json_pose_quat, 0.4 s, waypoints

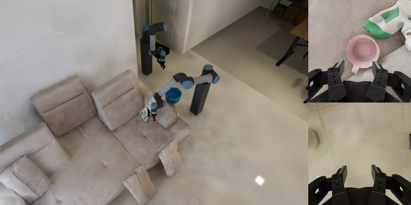R 79 -127 486, 0 0 -100, -20 -98 0, 48. L 820 493 474, 1 -1 -100, -58 -82 0, 54. Camera 1811 1575 2677, -42 -46 -79, -74 67 1
{"right": {"position": [0.079, -0.127, 0.486], "rotation": [0.000, 0.995, -0.101, -0.002], "gripper": 0.048}, "left": {"position": [0.820, 0.493, 0.474], "rotation": [0.001, 0.953, -0.303, 0.005], "gripper": 0.054}}

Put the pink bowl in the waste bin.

{"right": {"position": [0.079, -0.126, 0.486], "rotation": [0.000, 0.995, -0.101, -0.001]}, "left": {"position": [0.818, 0.495, 0.469], "rotation": [0.002, 0.953, -0.303, 0.001]}}
